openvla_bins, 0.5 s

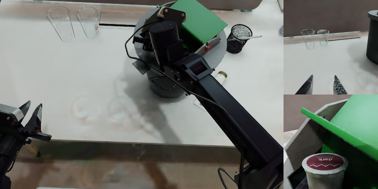R 55 -180 661, -7 -58 81, 97 16 20, 33. L -297 32 589, 23 -78 58, 97 23 -7, 32. Camera 793, 2 -44 -90

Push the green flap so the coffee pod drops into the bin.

131 128 134 128 128 127 48 128 128 128 128 128 128 93
